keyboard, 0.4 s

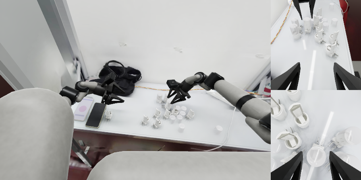R 199 565 476, -56 82 -13, -24 0 97, 41. L -61 497 436, 91 42 -1, -2 0 -100, 53. Base. Camera 645, 1 72 70, 100 -1 0

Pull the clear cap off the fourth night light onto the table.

R> a1 f12 s1
